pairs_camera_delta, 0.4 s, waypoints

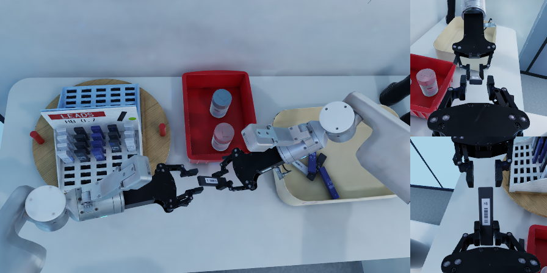R 34 90 718, -84 45 30, -31 -86 41, 19. L -25 88 665, 92 -13 36, 28 87 -40, 30. Camera 868, 10 -35 -93

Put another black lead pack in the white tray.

R: position x=+0 y=+0 z=+0 rotation rx=-0.1 ry=-0.1 rz=+0.0 grip=-13 | L: position x=+8 y=+2 z=+14 rotation rx=+1.3 ry=-1.7 rz=+3.0 grip=-1
